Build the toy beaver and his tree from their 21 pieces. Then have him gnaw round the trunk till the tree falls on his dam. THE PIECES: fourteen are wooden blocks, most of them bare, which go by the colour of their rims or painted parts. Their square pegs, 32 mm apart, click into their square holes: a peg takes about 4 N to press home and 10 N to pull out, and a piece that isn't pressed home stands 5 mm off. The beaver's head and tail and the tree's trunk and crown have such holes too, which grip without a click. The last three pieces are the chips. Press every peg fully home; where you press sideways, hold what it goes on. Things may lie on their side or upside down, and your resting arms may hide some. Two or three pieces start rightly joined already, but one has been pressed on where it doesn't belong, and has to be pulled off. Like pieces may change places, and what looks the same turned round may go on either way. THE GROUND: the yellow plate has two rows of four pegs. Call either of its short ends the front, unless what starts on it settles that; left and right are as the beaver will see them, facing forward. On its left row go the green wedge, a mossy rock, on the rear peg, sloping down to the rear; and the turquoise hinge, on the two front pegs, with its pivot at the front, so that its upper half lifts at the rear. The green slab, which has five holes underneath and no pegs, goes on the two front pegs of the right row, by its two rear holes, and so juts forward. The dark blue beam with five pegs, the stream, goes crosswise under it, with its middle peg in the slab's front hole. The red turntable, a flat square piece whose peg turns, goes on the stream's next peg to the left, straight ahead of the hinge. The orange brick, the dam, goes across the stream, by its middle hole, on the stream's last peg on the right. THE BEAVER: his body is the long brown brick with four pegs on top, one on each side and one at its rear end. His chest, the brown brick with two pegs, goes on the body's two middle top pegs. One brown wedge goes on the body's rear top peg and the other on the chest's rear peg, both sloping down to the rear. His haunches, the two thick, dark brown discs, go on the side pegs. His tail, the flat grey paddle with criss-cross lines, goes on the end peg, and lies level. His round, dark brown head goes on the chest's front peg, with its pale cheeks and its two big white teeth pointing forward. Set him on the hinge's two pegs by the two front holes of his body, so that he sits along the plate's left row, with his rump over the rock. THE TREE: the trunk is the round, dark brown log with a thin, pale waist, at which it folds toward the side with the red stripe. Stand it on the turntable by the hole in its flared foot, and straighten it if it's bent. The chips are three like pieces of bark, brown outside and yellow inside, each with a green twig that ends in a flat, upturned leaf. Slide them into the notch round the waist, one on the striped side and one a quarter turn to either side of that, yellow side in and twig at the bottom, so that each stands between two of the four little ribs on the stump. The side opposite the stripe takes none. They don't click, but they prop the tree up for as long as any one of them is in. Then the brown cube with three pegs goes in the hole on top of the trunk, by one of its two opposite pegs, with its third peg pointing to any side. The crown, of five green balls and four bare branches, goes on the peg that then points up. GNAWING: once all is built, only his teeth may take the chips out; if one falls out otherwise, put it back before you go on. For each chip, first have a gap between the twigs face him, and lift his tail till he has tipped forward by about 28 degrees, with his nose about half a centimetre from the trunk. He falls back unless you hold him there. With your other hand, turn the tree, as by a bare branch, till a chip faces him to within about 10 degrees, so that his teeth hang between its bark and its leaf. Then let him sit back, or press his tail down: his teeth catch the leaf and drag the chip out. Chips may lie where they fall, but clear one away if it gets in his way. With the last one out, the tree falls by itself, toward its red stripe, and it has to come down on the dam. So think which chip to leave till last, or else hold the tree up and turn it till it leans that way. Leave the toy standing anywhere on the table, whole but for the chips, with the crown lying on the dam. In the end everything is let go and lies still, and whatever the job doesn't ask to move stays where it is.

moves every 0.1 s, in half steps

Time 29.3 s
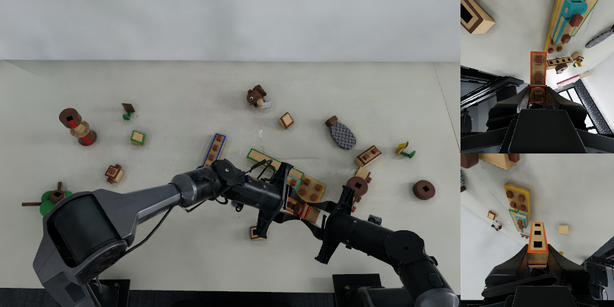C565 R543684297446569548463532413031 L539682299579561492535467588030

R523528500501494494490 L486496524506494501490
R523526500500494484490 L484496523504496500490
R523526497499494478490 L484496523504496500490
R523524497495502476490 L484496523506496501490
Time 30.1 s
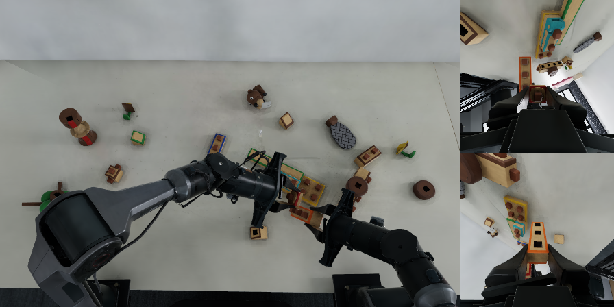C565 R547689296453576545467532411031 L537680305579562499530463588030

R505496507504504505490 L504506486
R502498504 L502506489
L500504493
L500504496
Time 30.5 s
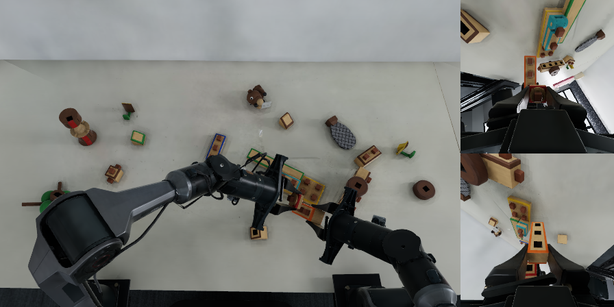C565 R547688297453575547465534412031 L537680304579562498531463588030

L499502497
hold
hold
hold
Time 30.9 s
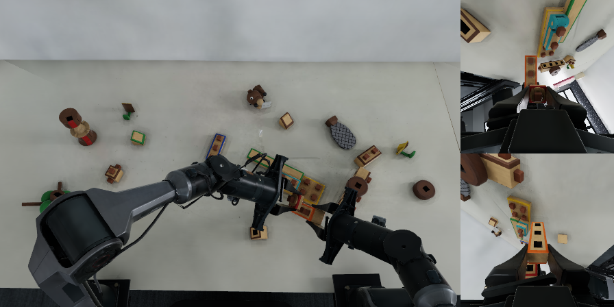C565 R547688297453574547465533412031 L537680304579562497532464588030

hold
hold
L493504500507508504490
L486508501517516507490
L470516508532532516490
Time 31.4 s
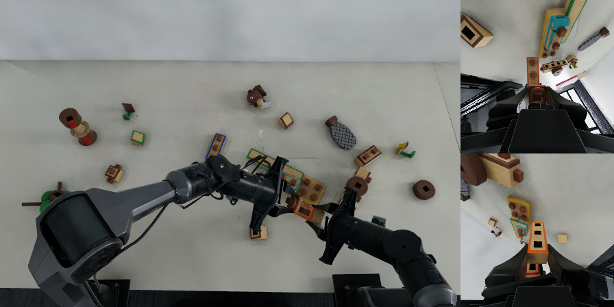C565 R547688297453574547465533412031 L536682302577564495538461584030

L457520515545546521490
L434528531560560532490
L418532545570570538490
L401534563573574546490
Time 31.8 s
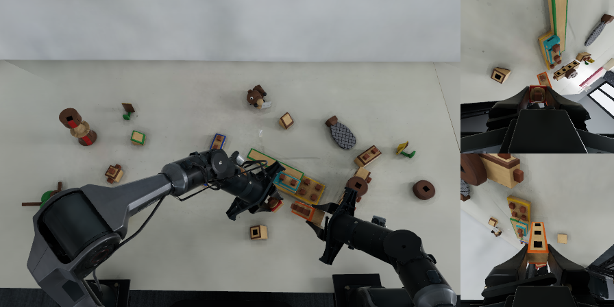C565 R547688297453574547465533412031 L524688305560579492570451552030

L390532575572576551490
L377528593571576557490
L367524606569574560490
L367518615564568562490
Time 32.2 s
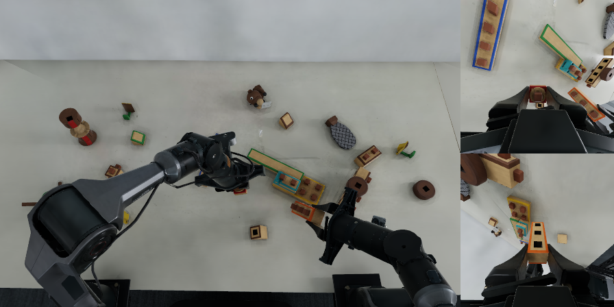C565 R547688297453574547465533412031 L506694316535594502594465505030

L369514619557562561490
L399528599542546547490
L427542578529532533490
L463546552517516514490
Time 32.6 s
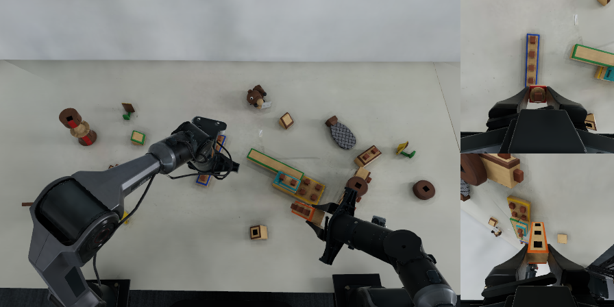C565 R547688297453574547465533412031 L486700331508598518596498472030

L483544534511508504490
L495526520507504500490
L501512514505502499490
L504502514505502499490
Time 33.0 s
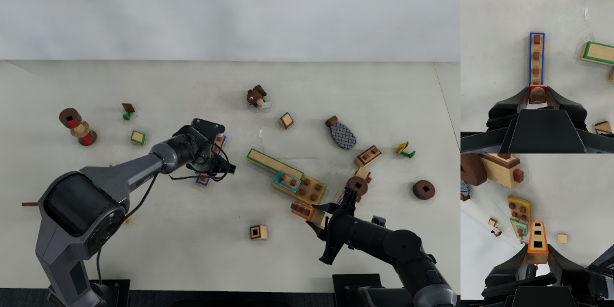C565 R547688297453574547465533412031 L485705332506598520595500470030

L505500512
L505500512
L505500512
L503498511
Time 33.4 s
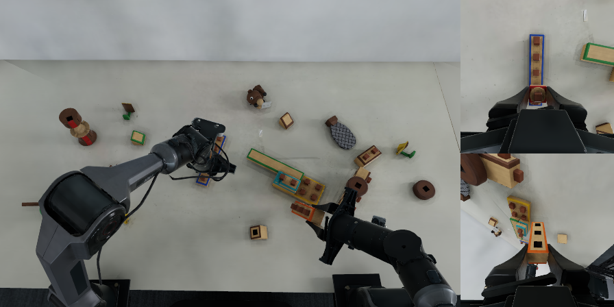C565 R547688297453574547465533412031 L485705333507598521595500469030

L503498506
L501498503
L501498503
hold
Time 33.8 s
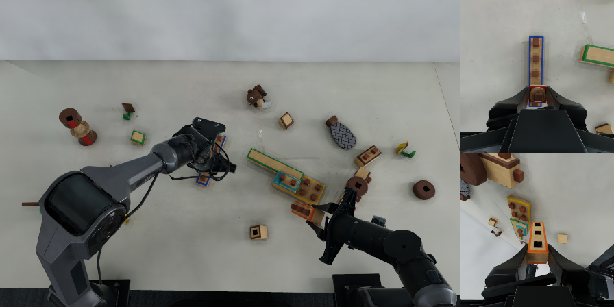C565 R547688297453574547465533412031 L485705334507597522595500469030

hold
L499500502501500498490
L495502504504500498490
L494504506
L494506503
L495504501
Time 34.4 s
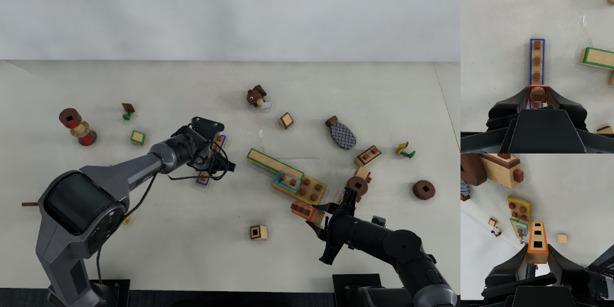C565 R547688297453574547465533412031 L485705335509597523595499469030

L496506500
L497506498
L496506495
L496506495
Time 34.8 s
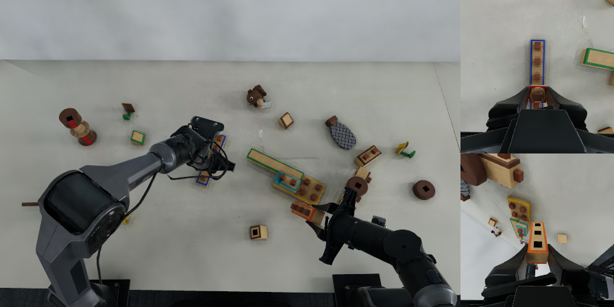C565 R547688297453574547465533412031 L485705335509597524595499469030

L496504495
L498504496
hold
hold
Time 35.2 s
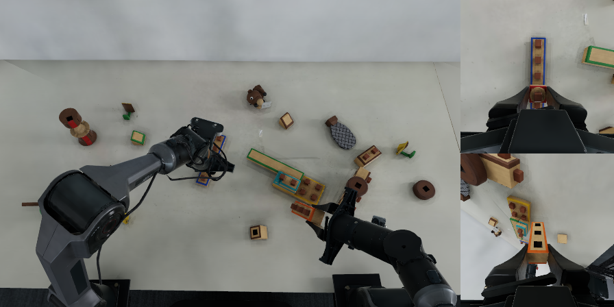C565 R547688297453574547465533412031 L484706335508597523595499469030

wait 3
L500502500
hold
L500504500
L500506500
L500506500
L500506500
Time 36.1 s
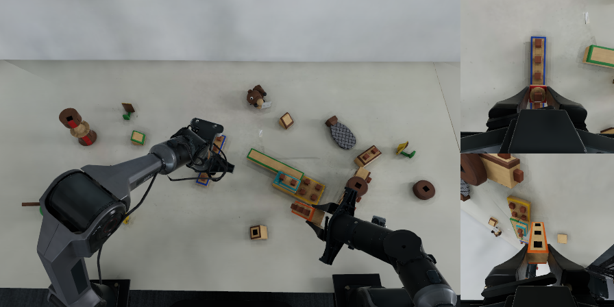C565 R547688297453574547465533412031 L484707335508597523595499469030

L500508500
L498510499
L498512499497500501490
L498508499
